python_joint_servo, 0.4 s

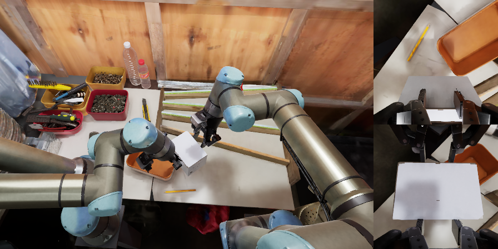R joints 103 -101 117 -97 -73 63, 295 -44 223, -22 26 -94, 77 64 0, 44. L joints 9 -124 137 -121 -80 -29, 224 41 220, 22 -25 -94, 77 64 1, 44. Camera -120 -18 1007, 53 3 -85, 6 -100 1
right.servo_j([1.799, -1.764, 2.034, -1.684, -1.274, 1.093])
right.gripper.move(0.044)
left.servo_j([0.151, -2.157, 2.390, -2.111, -1.403, -0.501])
left.gripper.move(0.044)

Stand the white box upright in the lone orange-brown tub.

right.servo_j([2.071, -1.437, 1.759, -1.688, -1.302, 0.918])
left.servo_j([0.013, -2.423, 2.482, -1.803, -1.261, -1.081])
